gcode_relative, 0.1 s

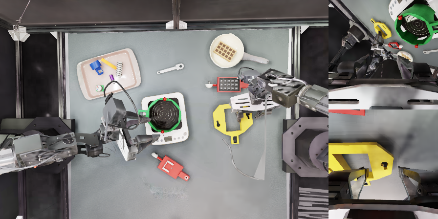R 95 -256 27, -49 -5 -87, 10 -100 0, 55. L 84 65 206, 14 -85 -51, 64 47 -60, 55. Camera 149 -1 773, -3 6 -100, 0 -100 -6

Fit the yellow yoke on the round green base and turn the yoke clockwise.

T1 G91 G1 X0.1 Y0.3 Z-1.2
